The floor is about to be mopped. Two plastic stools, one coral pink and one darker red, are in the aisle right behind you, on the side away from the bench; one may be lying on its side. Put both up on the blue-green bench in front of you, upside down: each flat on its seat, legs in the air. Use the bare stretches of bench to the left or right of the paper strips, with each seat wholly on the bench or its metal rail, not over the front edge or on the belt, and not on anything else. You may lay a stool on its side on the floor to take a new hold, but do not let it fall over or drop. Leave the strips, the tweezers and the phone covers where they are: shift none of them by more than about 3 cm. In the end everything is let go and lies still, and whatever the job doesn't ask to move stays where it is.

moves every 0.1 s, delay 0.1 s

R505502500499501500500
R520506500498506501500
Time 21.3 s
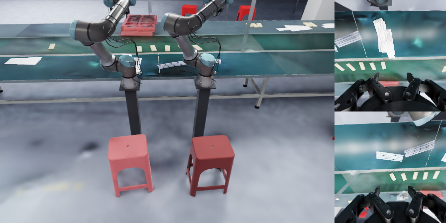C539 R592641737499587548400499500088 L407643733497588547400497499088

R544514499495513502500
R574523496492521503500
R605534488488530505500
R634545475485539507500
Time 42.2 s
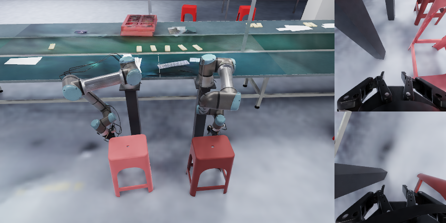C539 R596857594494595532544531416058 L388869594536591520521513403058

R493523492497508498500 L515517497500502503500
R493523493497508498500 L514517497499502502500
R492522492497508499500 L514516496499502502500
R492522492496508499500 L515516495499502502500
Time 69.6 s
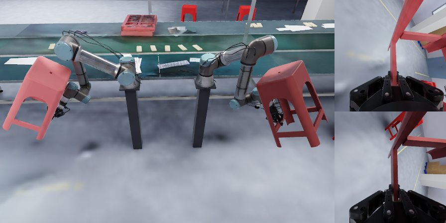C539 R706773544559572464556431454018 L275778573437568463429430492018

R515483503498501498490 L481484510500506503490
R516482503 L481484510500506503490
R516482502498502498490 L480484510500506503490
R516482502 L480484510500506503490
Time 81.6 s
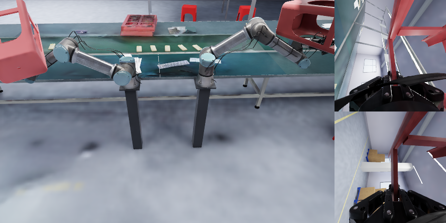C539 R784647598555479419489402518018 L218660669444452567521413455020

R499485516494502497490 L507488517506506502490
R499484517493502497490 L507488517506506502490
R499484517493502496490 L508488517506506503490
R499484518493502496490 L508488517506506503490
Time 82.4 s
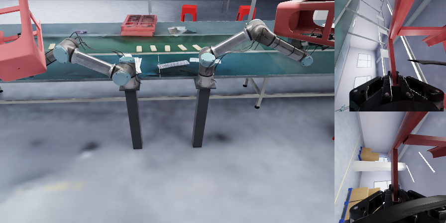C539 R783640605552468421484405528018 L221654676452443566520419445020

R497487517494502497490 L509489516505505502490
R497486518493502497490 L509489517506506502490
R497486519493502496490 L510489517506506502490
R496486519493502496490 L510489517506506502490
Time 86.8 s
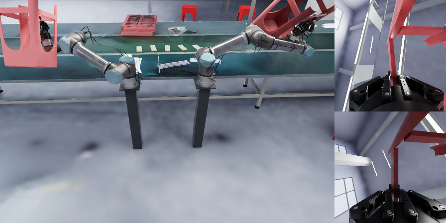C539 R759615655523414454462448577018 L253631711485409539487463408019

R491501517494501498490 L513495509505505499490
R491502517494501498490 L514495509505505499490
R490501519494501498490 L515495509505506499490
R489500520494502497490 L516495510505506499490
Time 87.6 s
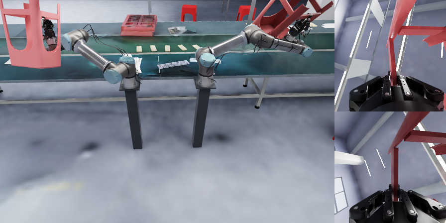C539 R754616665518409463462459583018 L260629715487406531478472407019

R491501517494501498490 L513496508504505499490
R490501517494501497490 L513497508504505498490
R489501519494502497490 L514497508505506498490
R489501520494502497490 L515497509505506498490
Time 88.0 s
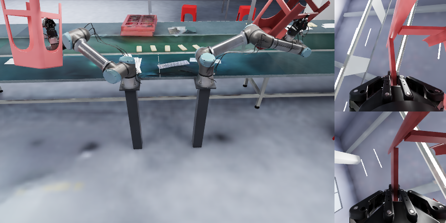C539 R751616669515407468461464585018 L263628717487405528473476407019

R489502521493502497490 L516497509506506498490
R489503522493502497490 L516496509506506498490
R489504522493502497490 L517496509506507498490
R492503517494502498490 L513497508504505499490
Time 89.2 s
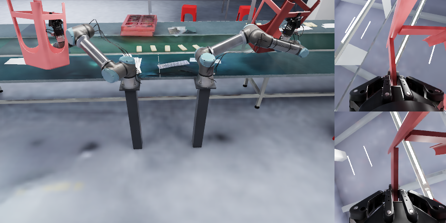C539 R743618684507402483463482591018 L273627723486402517458490410019

R493504517495501498490 L512498507504505498490
R493505518494501498490 L512498507504505498490
R492506519494502498490 L513498507504506498490
R492508521493502498490 L514499508505506497490
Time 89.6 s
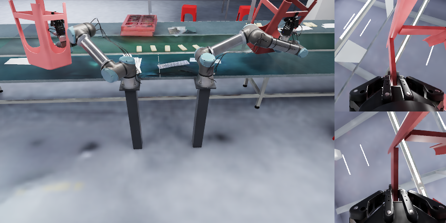C539 R741618688504401488464487592018 L276627724485402514454495411019

R492508521493502498490 L515499508505506497490
R492509522493502498490 L515499508505506497490
R492509522493502498490 L515499508505507497490
R494507517494502499490 L512499507504505498490
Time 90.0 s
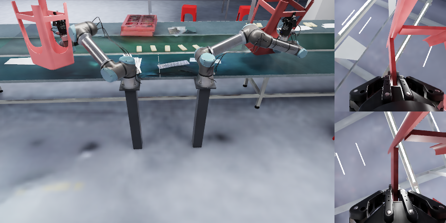C539 R738620693502400494465494593018 L280627726483402510450500414019

R495508517494502499490 L511499507504505498490
R495508518494502499490 L511500507504505497490
R494508519494502498490 L512500507504506497490
R494509521494502498490 L513500507504507497490
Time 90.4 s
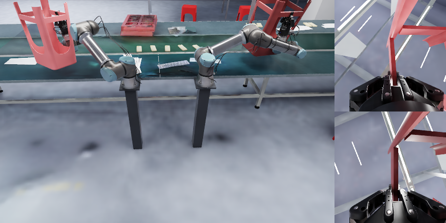C539 R736621698500400499466499594018 L282627728481402507446504416019

R494509522493502498490 L514500508504507497490
R494509522493502498490 L513500508504507497490
R494509521493502498490 L513500508504506497490
R495508518495502499490 L511500507503505497490
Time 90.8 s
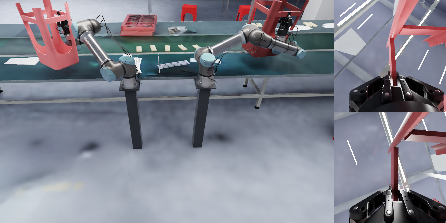C539 R734623703498400505468505594018 L285627729479402505441509419019

R496508516495502499490 L510500506503505497490
R497508515496502499490 L509500506503504498490
R498508514496502499490 L508500505503504498490
R498507513496502499490 L508500505502504498490
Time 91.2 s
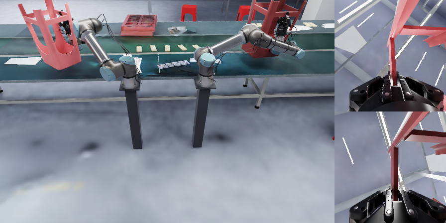C539 R733624707497400509469510595018 L287628731477403503439512422019

R498507512496501499490 L507500505502504498490
R498506511496501499490 L507500505502504498490
R498506510497501500490 L506500504502503498490
R499505509497501500490 L506500504502503499490
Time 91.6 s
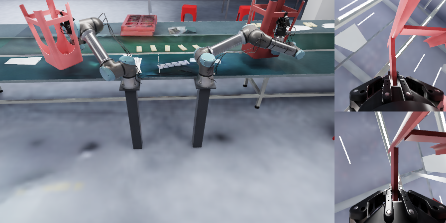C539 R732626710496401513470513594018 L289628732475403502436515424019

R499505508 L505500504501503499490
R500505507498501500490 L505500504
R500504507 L504499503501502499490
R500504506498501500490 L504499503
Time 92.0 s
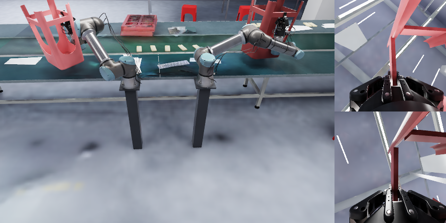C539 R732626712496401515471515594018 L290628732474403501435517426018

R500504505 L504499503
R500503505 L503499503501501499490
R500503504499501500490 L503499502
R500503504 L503499502500502499490
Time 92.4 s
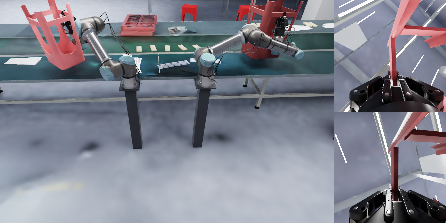C539 R731627713495401516471517594018 L291628733473404500434518427018

R500504503499501500490 L503499502
R500504503 L503499502
R500504503498500500490 L503500502501501500490
R501504503 L503500502
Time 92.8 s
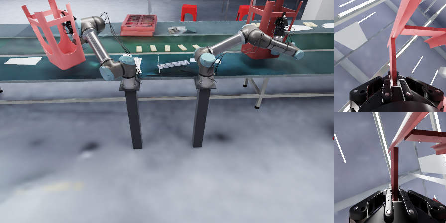C539 R731627714495402517472518594018 L291628733473404500434519428018

R501504503 L503500502501501500490
R501503503 L502499503
R501503503499501500490 L502500503
R501503503 L502499503500501499490
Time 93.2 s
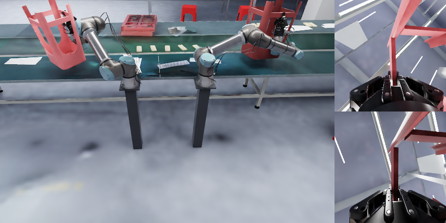C539 R731628715495402518472519594018 L292628733472404499433520428018

R500502502 L502499502
R501502501 L501499502
R501502500
hold
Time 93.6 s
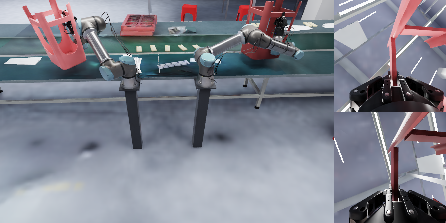C539 R731628716495402519472520594018 L292629734472404499433520429018

hold
hold
hold
hold
hold
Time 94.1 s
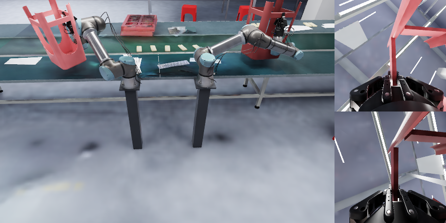C539 R731628716495402519473519594018 L292628734471404499433520429018

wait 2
R497504497501499498490 L501502501500498502490
R493508495502499497490 L501505502500496503490
R491511492503499496490 L501507502500495504490
R490515490504499496490 L501512502500494504490
R490517489504499496490 L501514502500493504490
R491517488504499497490 L501515503500493504490
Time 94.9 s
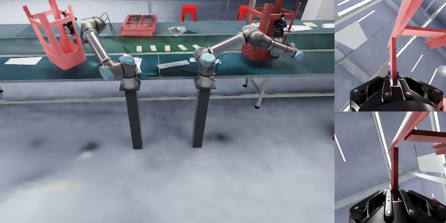C539 R729631714492402516472518594018 L293630734475403498435518426018

R494518488503499497490 L501518504500493503490
R496519488 L501520505500493503490
R498518489 L502521506500494503490
R499517490 L503522507500496502490
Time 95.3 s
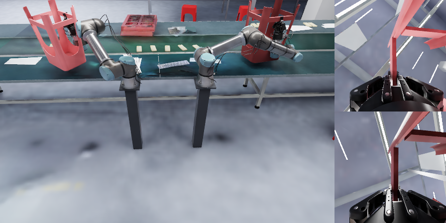C539 R728635711489401513472516595018 L293633735477403497439517423018

R501516491 L504521508500497501490
R501514492 L505520508
R502513492 L505518508
R502512492 L505516508
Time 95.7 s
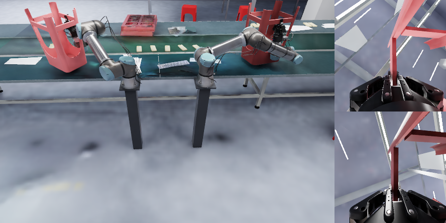C539 R728639709489401513472516595018 L294638737479402496441516421018

R502510492 L505514507
R502509492 L505512507
R502507491 L505511507
R502506492 L505509507
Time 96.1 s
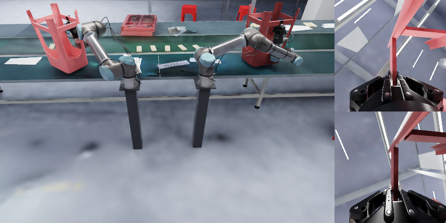C539 R728641707489401513472516595018 L295640739479402496441516421018

R502505492 L505508507
R502504492 L505507507499500501490
R502504493501500501490 L505506506
R501503493 L504506506
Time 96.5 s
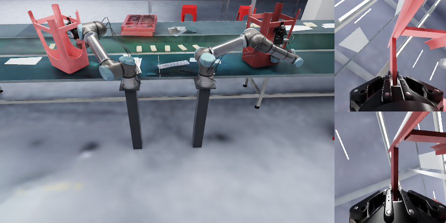C539 R729642705489401513472516595018 L296642740479402496441516421018

R501503494 L504505505
R501503494 L504505505
R501502495 L504505505
R501502495 L503504505
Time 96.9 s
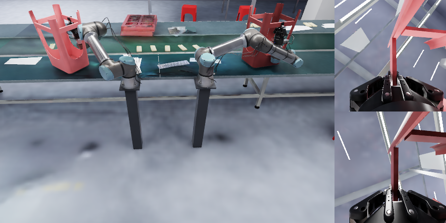C539 R729643704490401512472515595018 L297642741479402497441515421018

R501502495 L503504504499500501490
R501502496501500500490 L503504504
R501502497 L502504503
R500502497 L502504503
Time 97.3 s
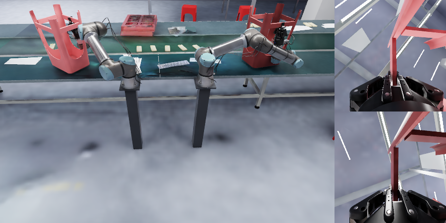C539 R730643703490401512472514595018 L298643742480402497440515421018

R500502497 L502504503
R500501497 L502504504
R500502496 L502504504
R501502496 L502504504
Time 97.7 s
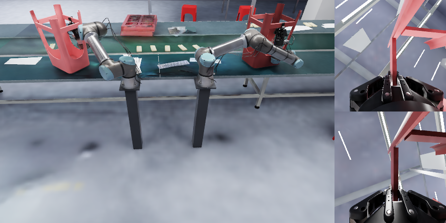C539 R730643702490401511472514595018 L298643743480402497440514421018

R501502496 L503504504499500500490
R501502496 L503504504
R501501497501500500490 L502503503
R500501498 L502503502
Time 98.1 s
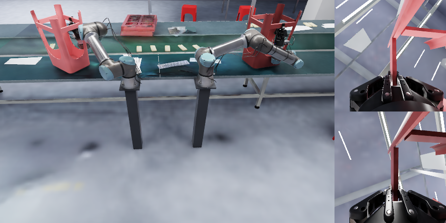C539 R730644701490401511472514595018 L299643744480402498440514421018

L501503501
L500503501
L500502501
L500502501
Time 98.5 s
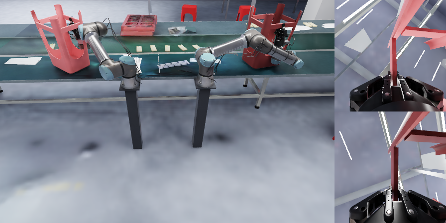C539 R730644701490401510472513595018 L299644744480402498440514421018

L500502501
L500502501
L500502501
L500502501
L500502501
L500502501
L500502501
L500502500
R500500500500500500540 L500502500499500500540
R500500500500500500540 L500502500499500500540
R500500500500500500540 L500502500499500500540
R500500500500500500540 L500502500500500500540
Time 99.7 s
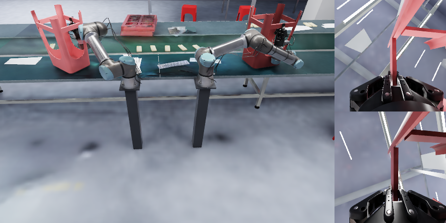C539 R730644701490401510472513595023 L299644744480402499440513421024

R500500501500500500535 L499501500500500500533
R499501501500500500519 L499501500500500500519
R499501501
R500501501
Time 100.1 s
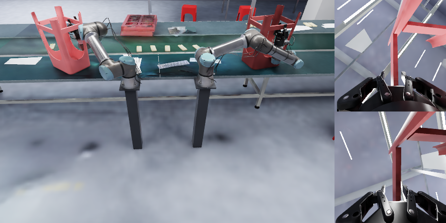C539 R730644701490401510472513595058 L299644744480402499440513421058

R500501500
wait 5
R500505499495500499500 L501505500504499497500
R501510499490501497500 L502510500508498494500
R502515497485501496500 L504515500512497491500
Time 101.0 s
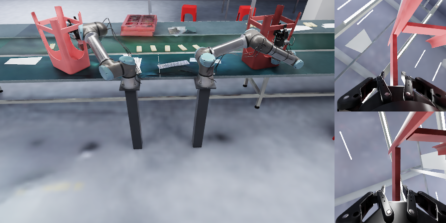C539 R730645701489401512472515595058 L299645744479402497441515421057

R502519496482501495500 L506519501514497489500
R502516496486501496500 L505516501511498491500
R503516494485501496500 L506517503511498490500
R503517493485501496500 L507517505512498490500
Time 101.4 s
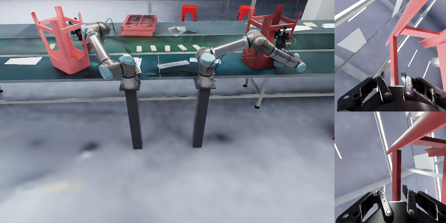C539 R731649700486404525474528592058 L300649744472405487444528422057

R503513494488501497500 L506514504510498492500
R504510490489501497500 L509511508509498493500
R505507486490501497500 L511509511508499493500
R506506482490501497500 L513507514508499493500
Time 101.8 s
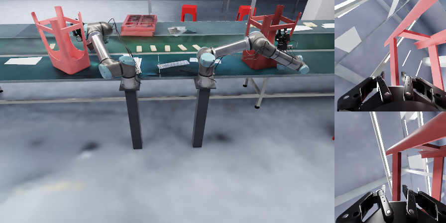C539 R731652698483408535476538589058 L302652746466409478448538424057

R506504481491501498500 L513505514507499494500
R506502480492500498500 L514503515506499495500
R505500479494500499500 L514501516505499496500
R505498478495500499500 L515499517504499497500
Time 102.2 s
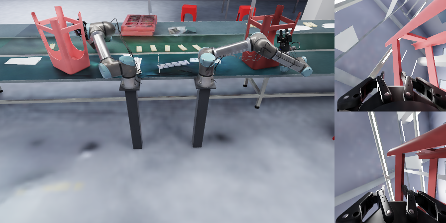C539 R733653694482411541477545586058 L305653749462412473450544425057

R505497478496500499500 L515498518504499497500
R505495479496500498500 L514497517503499498500
R504495480497500498500 L513497516503500498500
R504495483497500498500 L511498514
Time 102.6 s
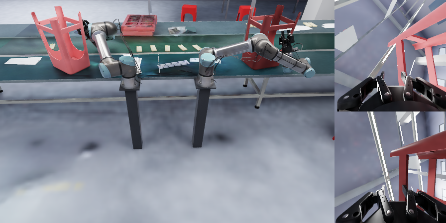C539 R735653688481412544477548585058 L308652754460413470452547426057

R503495485 L510497513
R503495486 L509496512
R503494487 L508495511
R503494488 L507494510
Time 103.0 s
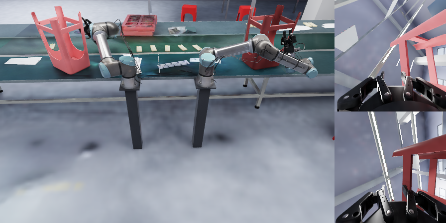C539 R735652685480413546478549584058 L311652757460414469452549427057

R503494490 L506494509501500499500
R503494491 L506495508
R502494491 L505495507
R502495492 L505496506
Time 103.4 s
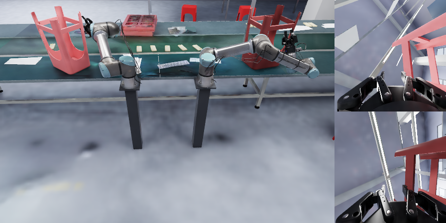C539 R736650683480414546478550584058 L312650759459414469452549427057

R502495493 L504496506
R502495493 L504497505
R501495494 L503497505
R501496494 L503497504
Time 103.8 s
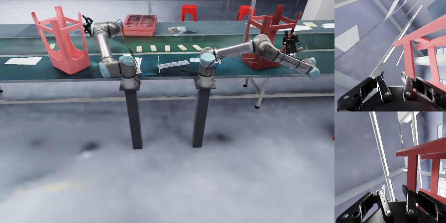C539 R737649681480414546478550584058 L313649760459414468452550427057

R501496495 L503498504
R501496496 L503498504
R501496496 L503498504
R501496496 L503498504
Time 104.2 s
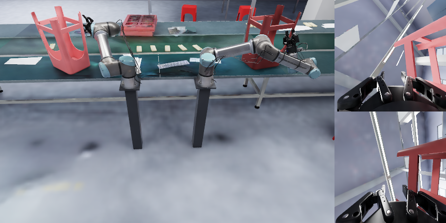C539 R737649680480413546478550584058 L313649761459414468452550428057

R501496496499500500500 L503498503
R501496496 L503498503
R501496496 L503498503
R501496496 L503497503
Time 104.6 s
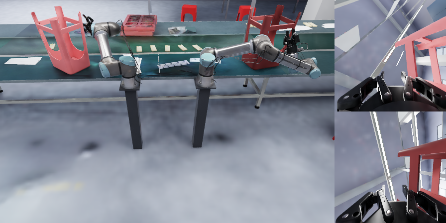C539 R737649679480414546478550584058 L314649762459414468452550428057

R500496496 L503497504
R500495496 L503497504
R500496497 L502498503
R500496498 L502499502
